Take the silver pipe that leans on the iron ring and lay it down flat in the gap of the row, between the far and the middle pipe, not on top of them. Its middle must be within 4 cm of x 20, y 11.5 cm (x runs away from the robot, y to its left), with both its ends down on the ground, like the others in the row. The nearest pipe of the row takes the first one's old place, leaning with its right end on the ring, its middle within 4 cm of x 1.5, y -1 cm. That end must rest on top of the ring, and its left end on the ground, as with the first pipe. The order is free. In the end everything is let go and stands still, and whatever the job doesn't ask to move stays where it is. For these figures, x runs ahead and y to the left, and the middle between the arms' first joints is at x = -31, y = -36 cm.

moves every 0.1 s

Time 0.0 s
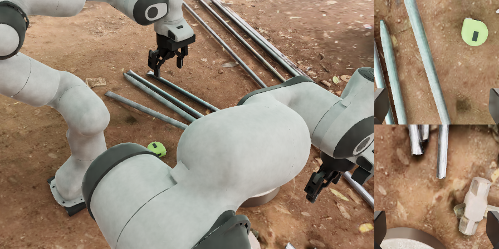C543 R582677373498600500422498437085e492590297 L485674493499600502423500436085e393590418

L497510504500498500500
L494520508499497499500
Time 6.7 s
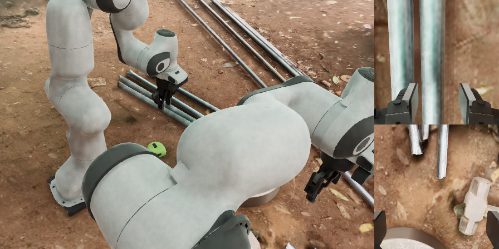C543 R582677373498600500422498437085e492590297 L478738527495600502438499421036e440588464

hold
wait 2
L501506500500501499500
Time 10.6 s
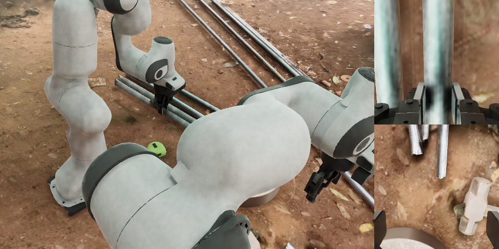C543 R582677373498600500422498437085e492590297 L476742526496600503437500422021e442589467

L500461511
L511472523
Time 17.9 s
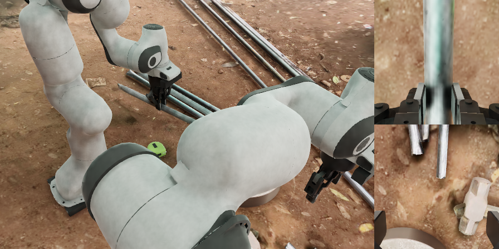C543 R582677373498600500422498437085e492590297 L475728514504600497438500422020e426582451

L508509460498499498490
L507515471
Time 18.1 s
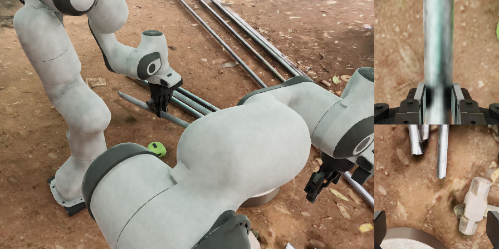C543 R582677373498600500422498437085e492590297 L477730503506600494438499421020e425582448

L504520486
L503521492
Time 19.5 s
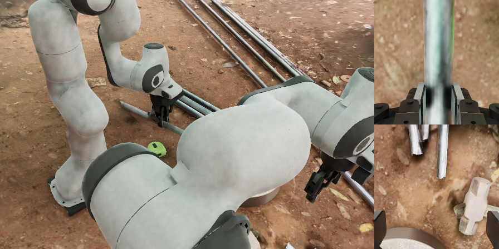C543 R582677373498600500422498437085e492590297 L478739500507600495438500421025e433584454

L500500500500500500524
L500501499500500500515
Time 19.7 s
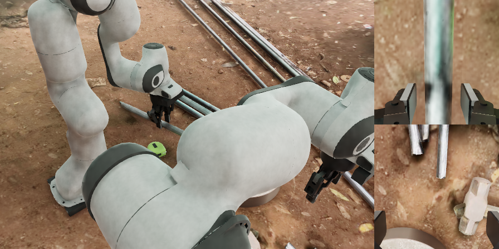C543 R582677373498600500422498437085e492590297 L478739500507600495438500421041e433584453

L500488500500500500506
L500476500
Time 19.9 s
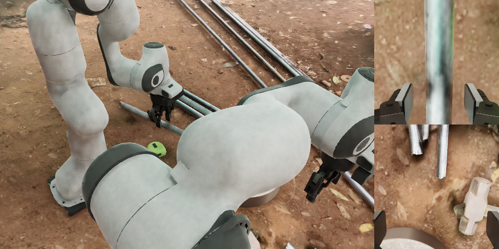C543 R582677373498600500422498437085e492590297 L478738500507600495438500421044e432583453

L499455500500500500535
L497445500500500501535
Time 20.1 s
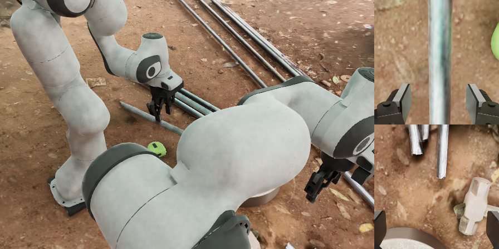C543 R582677373498600500422498437085e492590297 L478726500507600495438501421052e419582443

L498442499500500501537
L499444499500499501528
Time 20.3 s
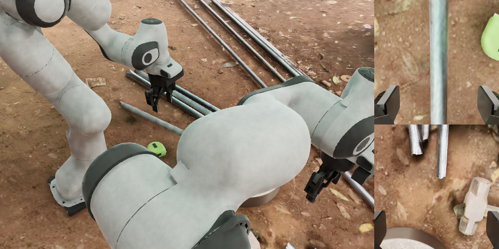C543 R582677373498600500422498437085e492590297 L478714500507600495438501421071e409583433

L499459500499499501519
L498471500499500501509
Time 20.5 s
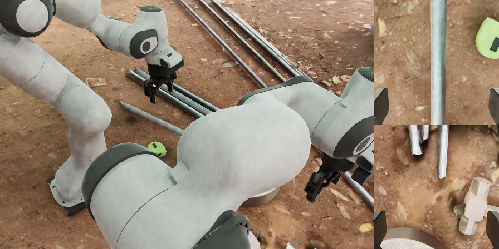C543 R582677373498600500422498437085e492590297 L478705500507600495439500421084e403585427

L499489500
L499497500
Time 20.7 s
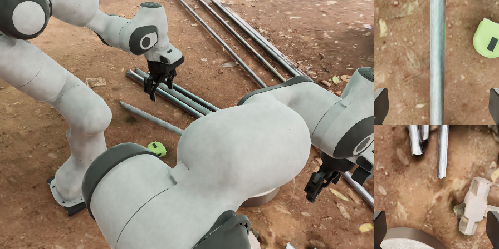C543 R582677373498600500422498437085e492590297 L478703500507600494439500421085e402585426

hold
hold
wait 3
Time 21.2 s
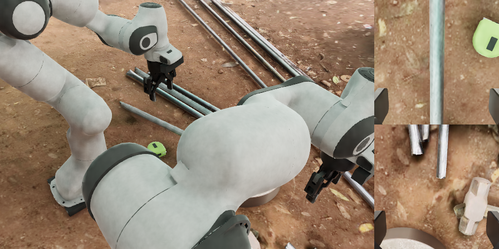C543 R582677373498600500422498437085e492590297 L478704500507600494439500421085e402585426

hold
hold
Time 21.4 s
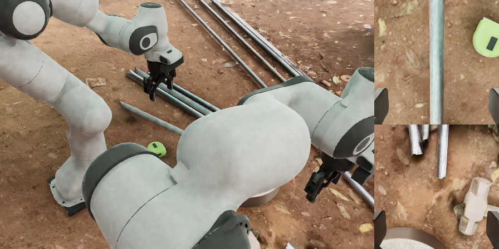C543 R582677373498600500422498437085e492590297 L478703500507600495439500421085e402585426

hold
hold
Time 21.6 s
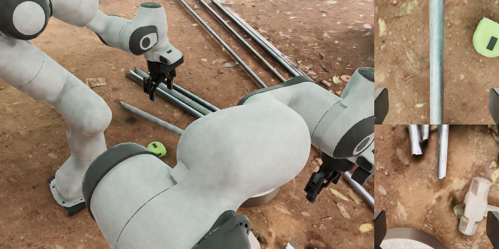C543 R582677373498600500422498437085e492590297 L478703500507600495439500421085e402585426

hold
hold
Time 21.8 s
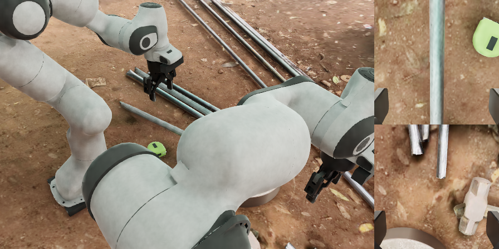C543 R582677373498600500422498437085e492590297 L478703500507600495439500421085e402585426

hold
hold
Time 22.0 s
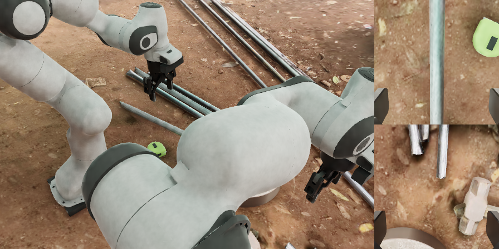C543 R582677373498600500422498437085e492590297 L478704500507600495439500421085e402585426

hold
hold
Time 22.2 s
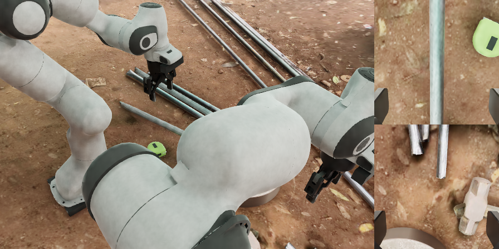C543 R582677373498600500422498437085e492590297 L478704500507600495439500421085e402585426

done
